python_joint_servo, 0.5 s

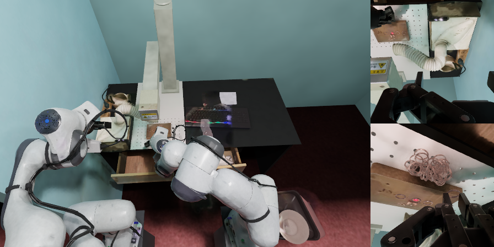R joints 77 41 -29 -125 5 197 26, 485 172 56, 56 27 -78, -46 89 -2, 17. L joints 1 -64 7 -159 6 127 4, 354 360 425, 52 3 -85, 1 100 4, 88. Camera -139 -8 1150, 56 -2 -83, -4 -100 0
right.servo_j([1.340, 0.722, -0.512, -2.190, 0.080, 3.439, 0.458])
right.gripper.move(0.017)
left.servo_j([0.019, -1.118, 0.125, -2.782, 0.107, 2.220, 0.076])
left.gripper.move(0.088)

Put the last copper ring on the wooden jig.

right.servo_j([0.927, 0.562, -0.316, -2.283, -0.248, 3.471, 0.392])
right.gripper.move(0.000)
